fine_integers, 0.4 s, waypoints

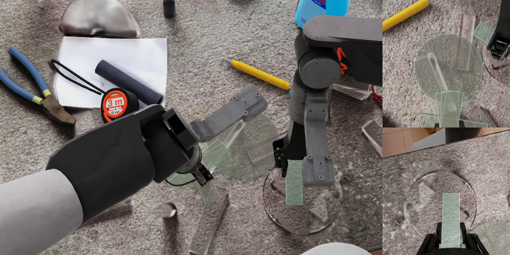R 250 -198 41, -38 21 -90, 49 87 -1, 29. L 338 -47 46, 2 -20 -98, -99 -13 0, 33. Camera 126 80 1050, 27 -14 -95, -47 -88 0
25011,-19783,4137,-6931,-26125,-1436,2890,33763,-4748,4632,22464,-19792,2297,3253

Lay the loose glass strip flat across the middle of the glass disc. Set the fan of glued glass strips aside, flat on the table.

30184,-16608,4359,-5315,-26624,-1082,1516,33256,1532,4746,22511,-19765,2309,1532
